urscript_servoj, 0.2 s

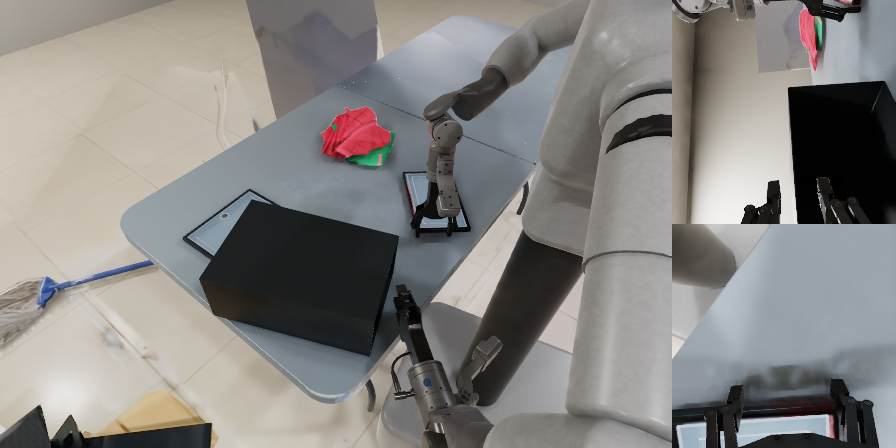R joints 39 42 -85 -105 -13 31 57, 225 -74 14, -13 26 -96, 89 45 0, 70. L joints 13 71 64 -88 59 -3 69, 218 214 124, 59 -81 0, 0 1 -100, 30. Camera 129 663 770, 30 -63 -72, -90 -43 0
servoj([0.6878, 0.7417, -1.4806, -1.8377, -0.2281, 0.5354, 0.9925]) # right
rq_move(9) # right
servoj([0.2250, 1.2374, 1.1094, -1.5311, 1.0313, -0.0436, 1.1983]) # left
rq_move(150) # left

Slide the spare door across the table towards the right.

servoj([0.6800, 0.7901, -1.4353, -1.8086, -0.1816, 0.5309, 0.9686]) # right
rq_move(7) # right
rq_move(149) # left
